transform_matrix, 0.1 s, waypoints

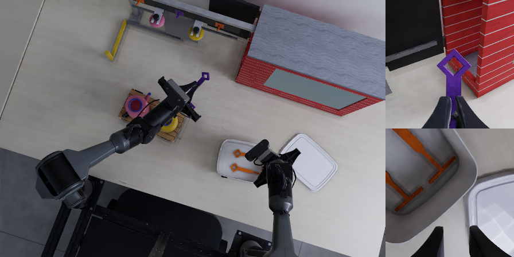R 288 -272 115, 16 -15 -98, 84 -51 21, 21. L 423 50 194, 85 -40 -35, -45 -89 -6, 6. Camera 180 -35 1232, 12 4 -99, 34 -94 0
right matrix: 0.527 0.835 0.159 0.288 0.849 -0.507 -0.150 -0.272 -0.044 0.214 -0.976 0.115; gripper: 0.021
left matrix: 0.287 -0.447 0.847 0.423 -0.211 -0.892 -0.399 0.050 0.935 -0.064 -0.350 0.194; gripper: 0.006

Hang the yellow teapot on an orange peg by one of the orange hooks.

right matrix: 0.188 0.978 0.088 0.292 0.957 -0.162 -0.242 -0.241 -0.222 0.130 -0.966 0.100; gripper: 0.022
left matrix: 0.051 -0.195 0.979 0.468 -0.034 -0.980 -0.194 0.118 0.998 -0.023 -0.057 0.230; gripper: 0.000
